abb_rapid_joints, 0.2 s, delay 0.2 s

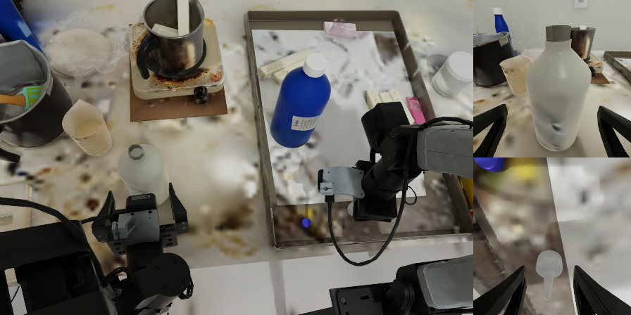R joints 1 87 32 -36 0 -76, 190 -317 34, -2 0 -100, 96 -27 -2, 52. L joints -70 119 21 71 -73 -24, 237 90 105, 99 4 -13, 4 -100 -2, 97. Camera 6 -3 702, 42 -12 -90, -15 -99 6
T_ROB_R: MoveAbsJ [1.2,87.5,31.7,-35.6,0.4,-75.9], vmax, fine, tool0;
T_ROB_R: g_MoveTo 52.3;
T_ROB_L: MoveAbsJ [-70.4,119.2,21.0,71.4,-73.4,-24.3], vmax, fine, tool0;
T_ROB_L: g_MoveTo 97.4;

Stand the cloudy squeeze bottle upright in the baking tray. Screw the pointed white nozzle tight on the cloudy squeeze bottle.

T_ROB_R: MoveAbsJ [1.1,88.7,29.8,-31.6,0.3,-75.7], vmax, fine, tool0;
T_ROB_R: g_MoveTo 52.2;
T_ROB_L: MoveAbsJ [-66.2,124.4,23.7,80.9,-69.8,-17.7], vmax, fine, tool0;
T_ROB_L: g_MoveTo 98.2;
